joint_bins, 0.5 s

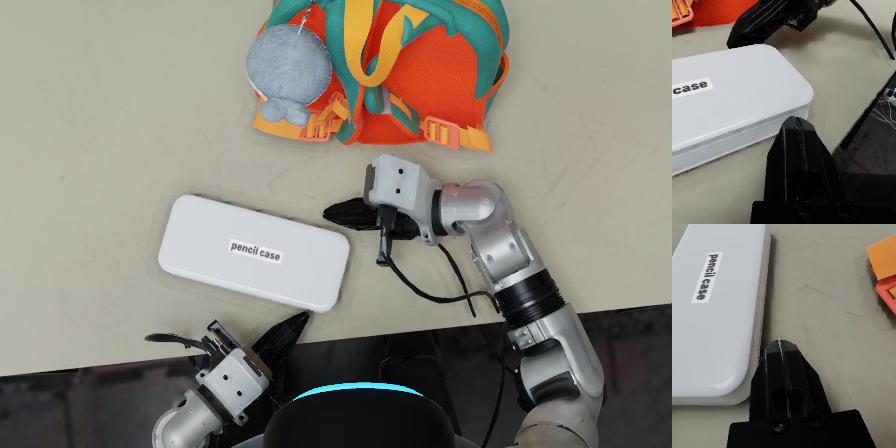R joints -36 -29 27 14 18 18 61, 277 14 23, 5 91 -41, 99 -11 -12, 0. L joints 33 17 -14 -23 -1 -13 -34, 159 50 24, 70 -68 -22, -70 -71 0, 0. Camera 115 10 914, 17 0 -99, 1 -100 0

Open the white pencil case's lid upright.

133 126 128 118 129 132 124 0 119 125 126 129 130 137 129 0
